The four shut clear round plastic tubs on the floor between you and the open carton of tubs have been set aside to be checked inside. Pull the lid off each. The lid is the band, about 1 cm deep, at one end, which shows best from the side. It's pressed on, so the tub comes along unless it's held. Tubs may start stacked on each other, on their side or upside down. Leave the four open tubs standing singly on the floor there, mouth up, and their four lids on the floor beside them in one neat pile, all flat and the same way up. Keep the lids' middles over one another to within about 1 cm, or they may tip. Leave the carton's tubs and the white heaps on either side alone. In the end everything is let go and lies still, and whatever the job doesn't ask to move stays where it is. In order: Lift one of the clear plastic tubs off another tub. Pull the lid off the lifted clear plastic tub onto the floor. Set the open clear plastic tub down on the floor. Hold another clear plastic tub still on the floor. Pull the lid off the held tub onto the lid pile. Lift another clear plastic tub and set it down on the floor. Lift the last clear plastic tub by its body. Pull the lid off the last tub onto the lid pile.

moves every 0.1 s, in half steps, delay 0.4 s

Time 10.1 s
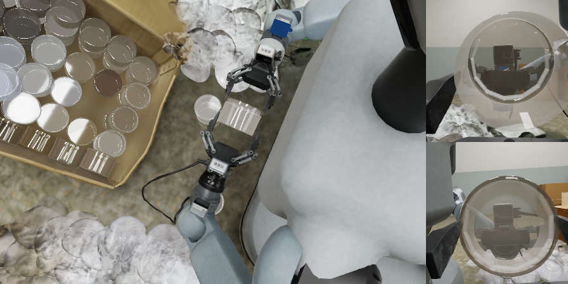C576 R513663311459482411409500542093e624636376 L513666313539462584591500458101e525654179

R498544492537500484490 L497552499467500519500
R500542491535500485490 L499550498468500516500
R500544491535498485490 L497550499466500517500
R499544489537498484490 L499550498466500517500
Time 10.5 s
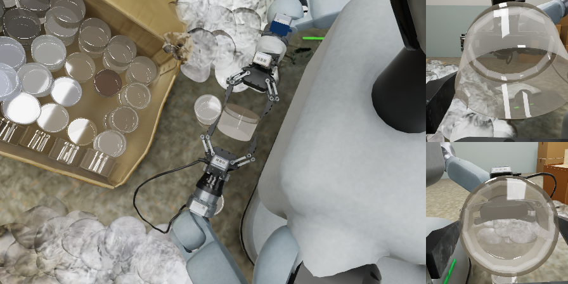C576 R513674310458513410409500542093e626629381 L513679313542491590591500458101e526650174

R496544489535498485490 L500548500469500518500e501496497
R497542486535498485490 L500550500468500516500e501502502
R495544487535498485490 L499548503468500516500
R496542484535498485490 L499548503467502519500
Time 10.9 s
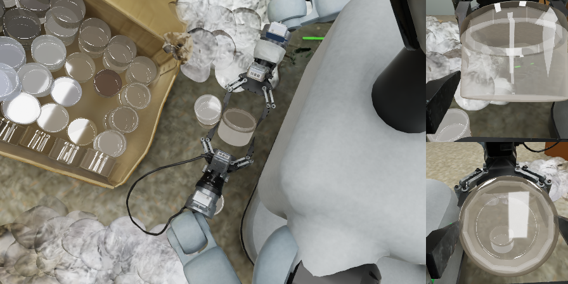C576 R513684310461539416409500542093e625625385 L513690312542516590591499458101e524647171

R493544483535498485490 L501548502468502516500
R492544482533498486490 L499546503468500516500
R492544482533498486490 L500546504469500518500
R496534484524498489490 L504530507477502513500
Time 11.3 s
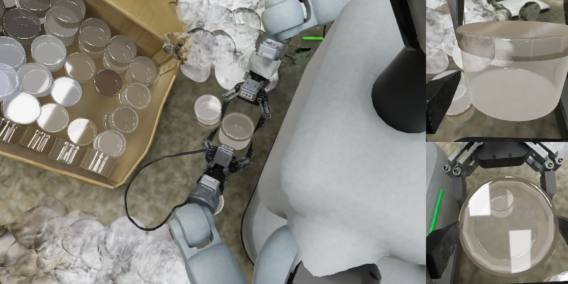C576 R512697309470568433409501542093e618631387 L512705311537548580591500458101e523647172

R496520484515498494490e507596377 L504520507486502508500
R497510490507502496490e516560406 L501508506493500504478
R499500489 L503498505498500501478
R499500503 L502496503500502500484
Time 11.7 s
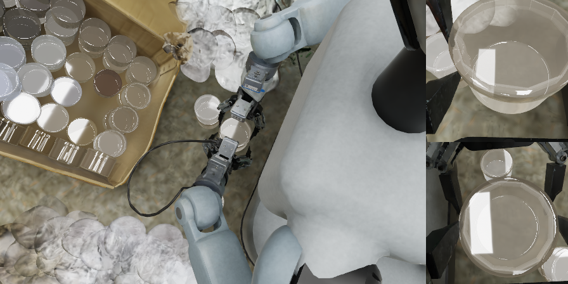C576 R511706307478585452409499540093e610643383 L512715310530568566591500458101e520650175

L501496502502502499488
L501498502502500499488
L501498502500500500488
R499492503
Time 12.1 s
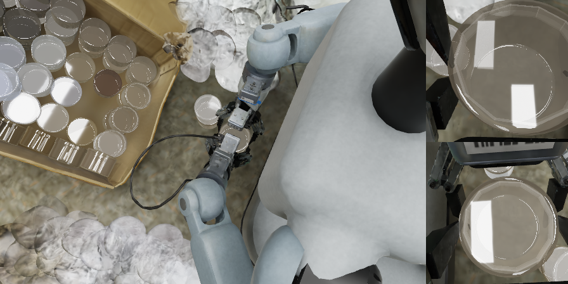C576 R511708305479586454409500541093e611652371 L512717311529571564591500458092e519652177

R499482503
R498474501
R497468499 Le514504504
R503464510 L499504498e514504504
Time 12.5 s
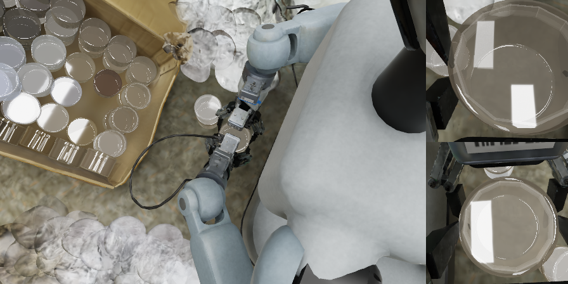C576 R511707305480587454409500541093e611653370 L512716311529571564591500458092e519652177

R509466525
R511464528
R509462525
R507474512 L486512496500492500490
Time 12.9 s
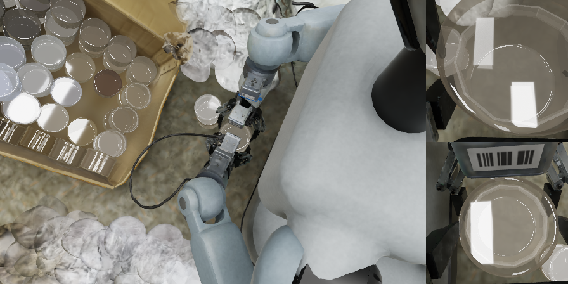C576 R512702306479587454409500541093e611654368 L512716311530571564591500458092e519653177

R502490503 L474524494500486500490
R504512500 L449550487500472500490
R506524503 L427570484500460500490
R514554508e530478499 L411590472499452498490
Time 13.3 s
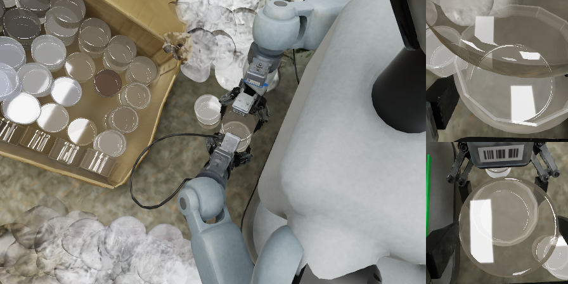C576 R513695311479587455409499541093e613651369 L511717311528571565591501460092e522653177

R519576513e537474496 L403598470499448498490
R532604521 L399604467498446497490e571526545
R535618522 L402604468498446497490e566532560
R536624523 L408602471499450498490
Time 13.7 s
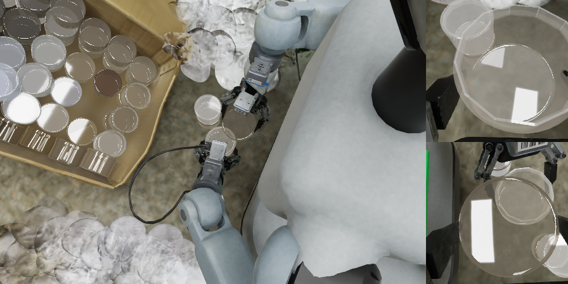C576 R514699312478586455409499541093e616650368 L499727309513570570598502480092e529653178

R535624522 L419604474499456498490
R533624523 L454588483499474498490
R535624522 L481572490497490499490
R533612518 L495550496
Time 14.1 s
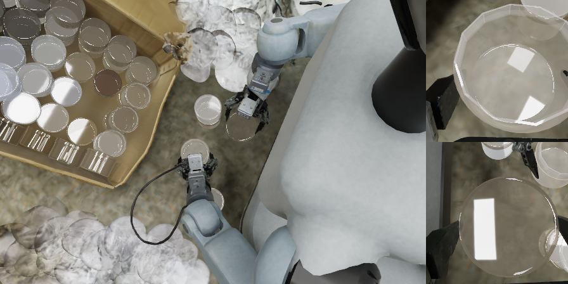C576 R519722317478586455409498541093e623646365 L475749303483570569597501523092e541658187

R528596517 L500532500
R518566511 L504514503500500500514
R512544509 L501504502500500500511
R504520503 L502498503502500499508e489498492
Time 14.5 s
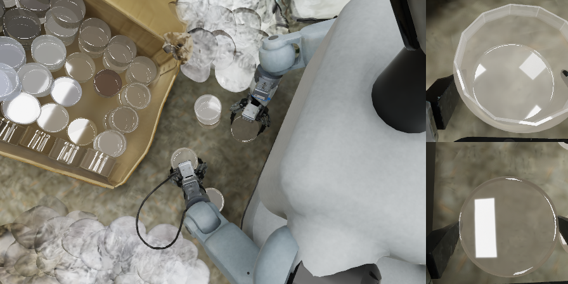C576 R525746321479587455409499541093e624647362 L469763301475571566594501534092e543663195

R500506500 L502500503e489498492
R498500497
R498500497
R498500497
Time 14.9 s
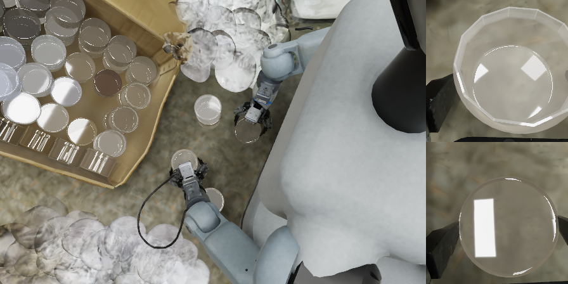C576 R527756323480587455409500542093e623649361 L469765301475571566594500535101e542663196

R498500497
hold
hold
hold
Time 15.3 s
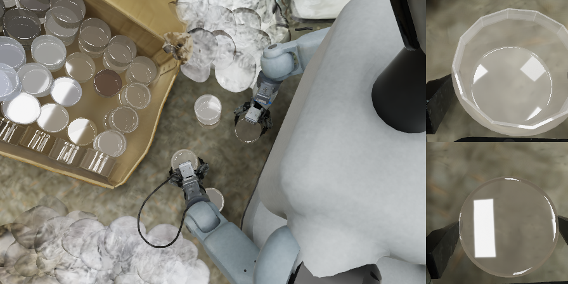C576 R527756323479587455409500541093e623649361 L469765301475571566594500535101e542663196

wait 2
R500516500 L501492497
R500534500 L502484495
R503552501 L505466488
R504560503 L506452483
R504546503 L511438471498506501500
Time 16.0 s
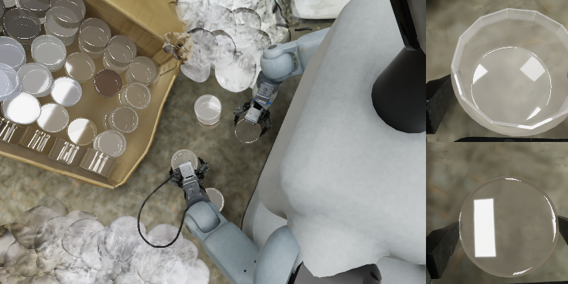C576 R527756323479587455409500541093e622650360 L469765301475571566594500535101e542663195

R504530503 L517430461497512499500
R501514502500500500514 L523448446493524499500
R501506502500500500510 L528470439490536499500
R502494503500500500508 L535482423486544499500
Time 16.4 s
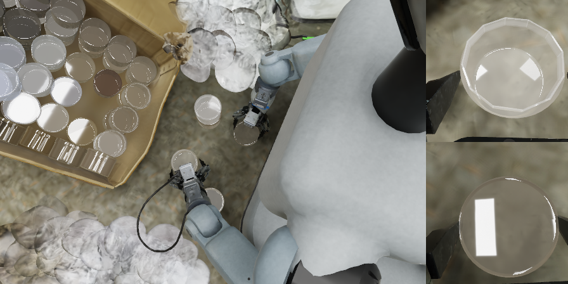C576 R527766323479586454409500541093e619653358 L471759298476571566594500534101e543660190

R503484505 L537482415482550501500
R504468507 L543482414480554502500
R506458510 L545482417483554503500
R489460485497500502500 L540484427486548503500
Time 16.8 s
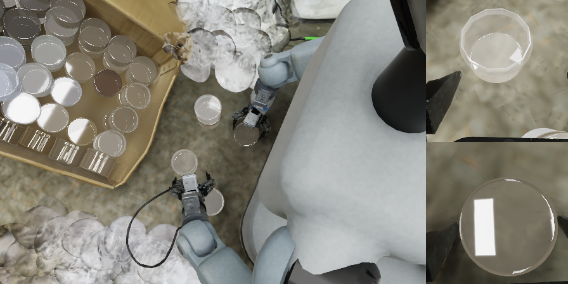C576 R527768323479586454409500541101e618653358 L478750284494576564600499510101e535649175

R476468461492500502500 L535488435487542505500
R458474425489500504500 L527488458491528505500
R443476402488500507500 L518492474495518503500
R436476387485500506500 L513496490497510499500
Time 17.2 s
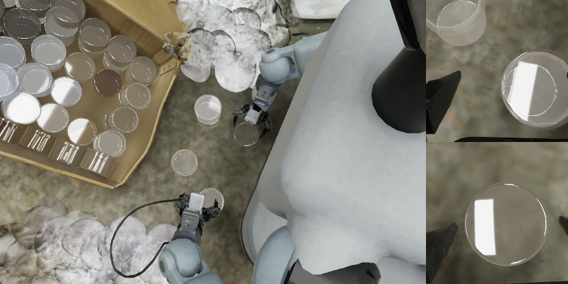C576 R527762324479586454409499541101e620652359 L486748268513583553597500476101e523639165

R435476388485500506500 L505498497
R436478389485500506500
R438480390485500506500
R443484403487500505500
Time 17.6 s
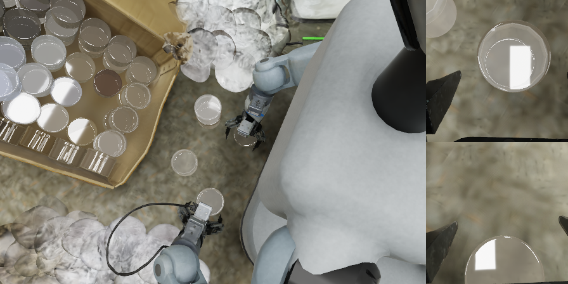C576 R516757305475581446409500542101e616657352 L491746259521587545591500458101e517632160

R449486414490500506500
R467492441495500503500
R480494461496500500500
R491498484e486504512
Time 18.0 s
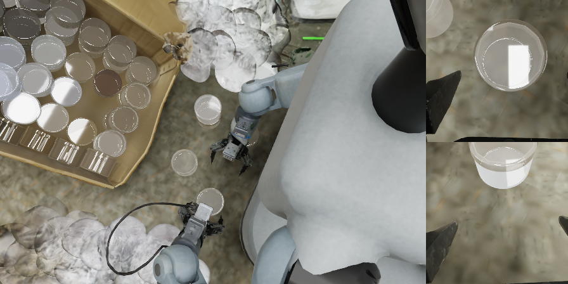C576 R503752283472573438409500541101e608664343 L490746259521587545591500458101e516632160

Re494500517
R504504503
R504504503
R504504503
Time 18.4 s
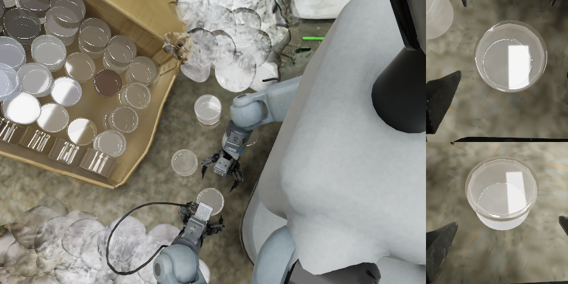C576 R498750273470570435409500542101e604667339 L490746259521587545591500458101e516632160

R502502503
hold
hold
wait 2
R496510489 L503510505
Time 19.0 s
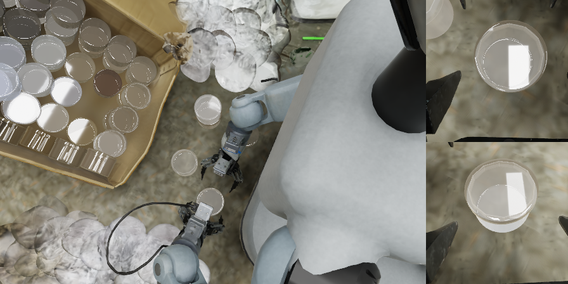C576 R498751273470570435409500542101e603667340 L490746259521587545591500458101e516632160

R493520476 L504520511
R485538453 L509538520
R480554440e451520486 L511548524
R481550446e451518498 L512544521
R487542461 L510536517
R490528474 L504528511
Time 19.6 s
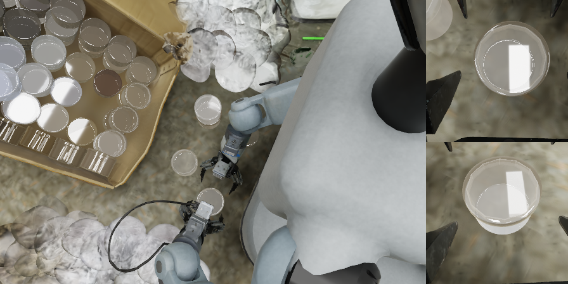C576 R496755270470571436409500542101e600668338 L491750261521587544590500457101e517636163

R493518479 L503520510
R497510490500500500478e485504513 L501512506502498499481
R497502495500500500478e489502518 L502504503503498501481
R500500500501498502484 L500502500500500500486
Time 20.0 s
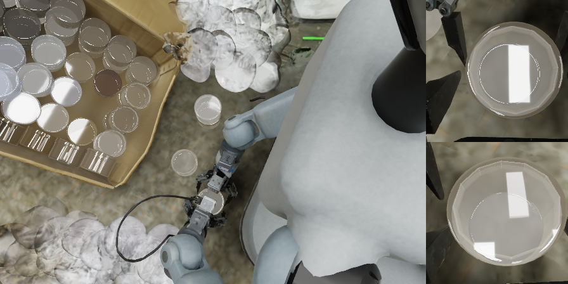C576 R493763261470571436409500542101e593671337 L493757265521587544590499457101e518641166

R500502500500498500489 L501502502500500500491
R500502500500500500489 L501502502500500500491
R501502502500500500489 L501502502502500499491
hold
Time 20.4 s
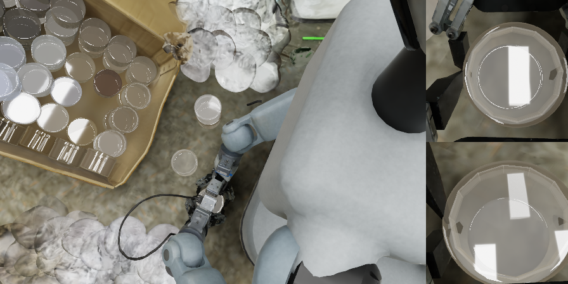C576 R493764259470570435409500542092e590671337 L493758265521587545591500458092e519642167

hold
L500492500
L500484500
L501472502
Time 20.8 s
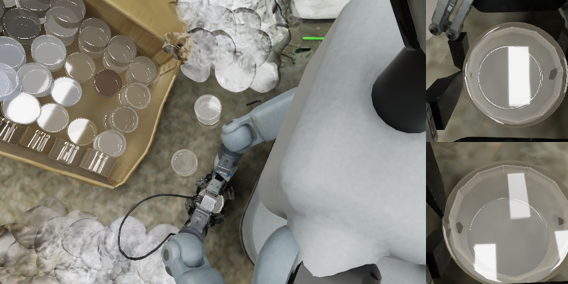C576 R493764259471570435409500541092e590672337 L493758266521587545590500457092e519642167

Re492500523 L501466502
Re488500527 L494466490
L486468476
L484464472
